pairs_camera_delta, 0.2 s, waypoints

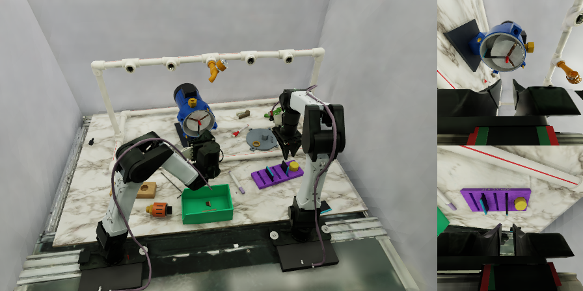R 271 30 1071, 0 69 73, 93 -26 25, 22. L -53 -38 1078, -34 -65 68, 5 -73 -68, 26. Camera 886, 0 -72 -70

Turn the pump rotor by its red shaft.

R: position x=+4 y=+26 z=+6 rotation rx=-3.2 ry=+0.4 rz=-0.3 grip=+1 | L: position x=-8 y=-14 z=+19 rotation rx=-0.6 ry=+0.2 rz=+0.5 grip=+1
